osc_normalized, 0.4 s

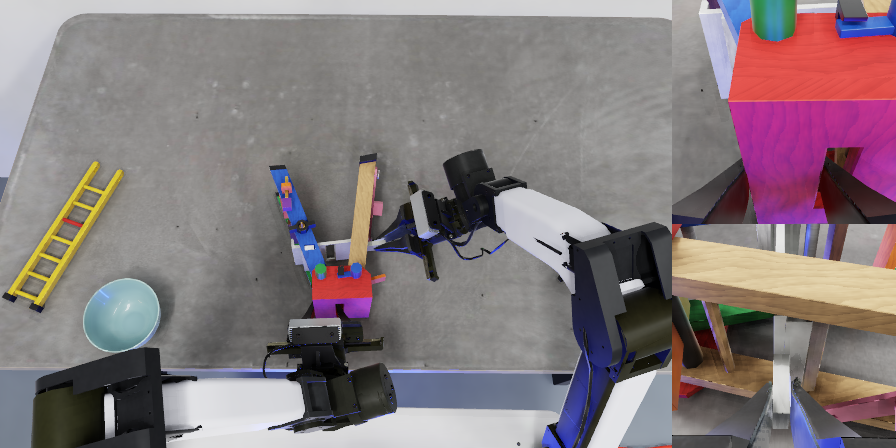R 329 -52 60, -13 83 -55, 99 14 -2, 8. L 219 37 62, 86 4 -50, 5 -100 1, 34. Camera 13 15 839, 41 1 -91, 2 -100 0

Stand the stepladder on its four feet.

[0.067, 0.000, 0.002, 0.001, -0.019, 0.081, 1.00, -0.007, 0.005, -0.004, -0.005, 0.001, -0.007, 1.00]
